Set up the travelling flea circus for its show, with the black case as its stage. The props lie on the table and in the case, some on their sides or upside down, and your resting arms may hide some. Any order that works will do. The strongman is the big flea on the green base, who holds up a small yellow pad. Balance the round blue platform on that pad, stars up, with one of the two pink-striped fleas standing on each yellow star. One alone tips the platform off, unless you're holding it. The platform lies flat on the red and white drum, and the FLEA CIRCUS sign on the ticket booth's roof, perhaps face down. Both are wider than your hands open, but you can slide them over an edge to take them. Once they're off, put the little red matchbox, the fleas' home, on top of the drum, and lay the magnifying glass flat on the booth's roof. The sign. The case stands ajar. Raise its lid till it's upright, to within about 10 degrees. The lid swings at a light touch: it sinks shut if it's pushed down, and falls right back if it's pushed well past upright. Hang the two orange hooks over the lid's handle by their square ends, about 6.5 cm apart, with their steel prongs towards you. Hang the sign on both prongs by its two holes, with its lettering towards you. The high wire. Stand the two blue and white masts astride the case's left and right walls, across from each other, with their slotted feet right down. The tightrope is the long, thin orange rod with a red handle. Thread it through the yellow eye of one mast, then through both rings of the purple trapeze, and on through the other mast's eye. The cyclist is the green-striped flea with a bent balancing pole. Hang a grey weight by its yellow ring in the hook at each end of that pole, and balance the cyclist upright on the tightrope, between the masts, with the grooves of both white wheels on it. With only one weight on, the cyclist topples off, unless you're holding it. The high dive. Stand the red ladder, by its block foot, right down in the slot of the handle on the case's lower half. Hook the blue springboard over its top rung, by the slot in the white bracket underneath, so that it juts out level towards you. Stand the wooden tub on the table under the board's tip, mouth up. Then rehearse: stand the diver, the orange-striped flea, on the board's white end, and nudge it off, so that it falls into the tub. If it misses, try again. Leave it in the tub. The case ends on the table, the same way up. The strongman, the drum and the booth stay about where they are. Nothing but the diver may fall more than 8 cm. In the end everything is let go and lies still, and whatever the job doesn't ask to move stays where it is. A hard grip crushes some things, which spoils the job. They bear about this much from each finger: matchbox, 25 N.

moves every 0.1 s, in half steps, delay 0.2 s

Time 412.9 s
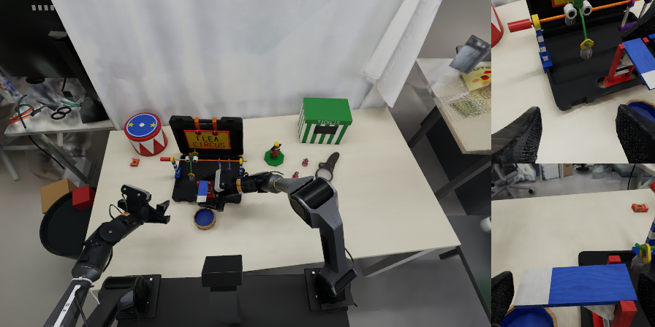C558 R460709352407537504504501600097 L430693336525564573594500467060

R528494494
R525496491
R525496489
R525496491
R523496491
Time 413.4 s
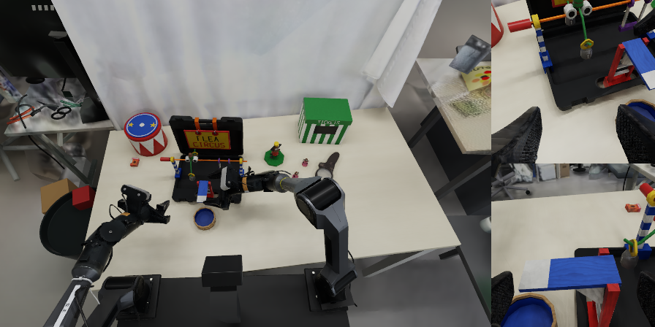C558 R466706353407536505506501600097 L430693336525564573594500467060

R521498491
R519498489
R517498489
R513500491
R508502492
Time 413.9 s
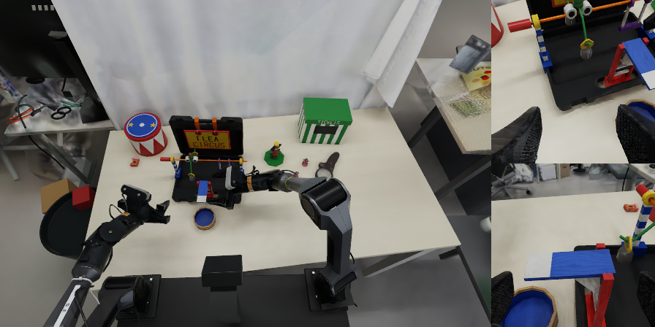C558 R469705353407536505505500600097 L430693336525564573594500467060

R506504492
R505504490
R505504490
R502504492
R502502496
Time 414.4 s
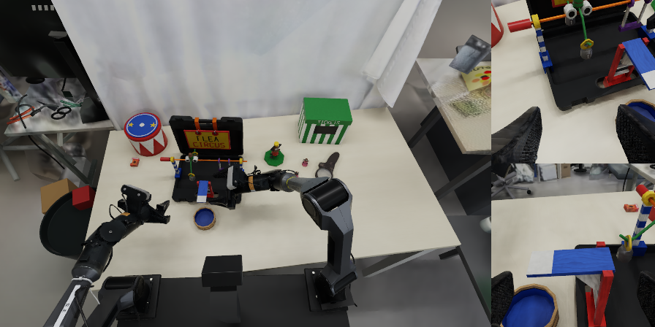C558 R470705353407536504505500600097 L430693336525564573594500467060

hold
hold
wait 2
R514504503498506498493
R528506503496512496493
R554510509494522492476
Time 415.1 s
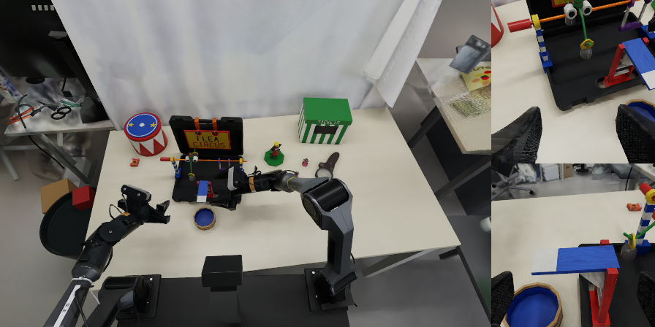C558 R471705352407536503504501600096 L430693336525564573594500467060

R571514518493532490479
R567516522495532490490
R573518524495534490477
R579518524495534488478
R575518522495532488489
